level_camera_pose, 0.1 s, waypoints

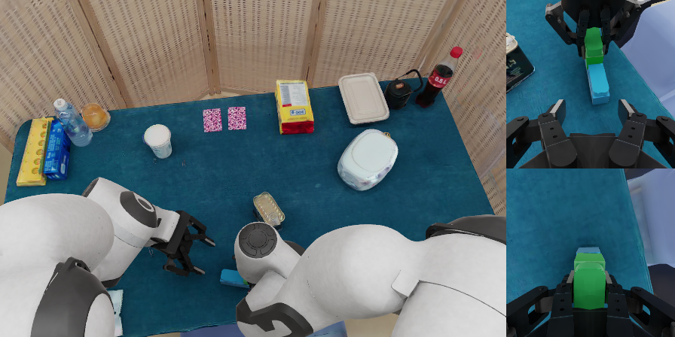R 3 1011 218, 0 100 1, -20 1 -98, 29. L -126 968 262, 64 74 -20, -31 0 -95, 62. Camera 1072, 0 89 46, 100 1 0
R501753304500600501480501402029 L469742315564574480469500405062

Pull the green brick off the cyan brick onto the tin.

R501753304500600500468500405000 L469742315564575480470500405062
